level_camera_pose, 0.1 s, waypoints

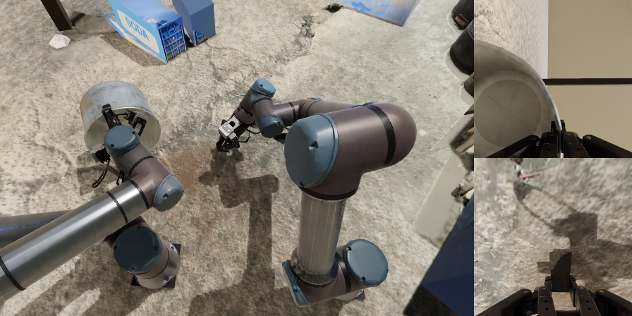R -58 878 595, -50 85 -17, 34 1 -94, 27. L -403 639 576, -51 2 86, -1 -100 2, 4. Camera 944, 1 85 53, 100 -1 0
R486719399450585483534501406027 L399660394449502586499400502004

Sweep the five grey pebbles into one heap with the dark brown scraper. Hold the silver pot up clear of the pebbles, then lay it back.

R465718389447584488527503404000 L399660394450502587499400502000
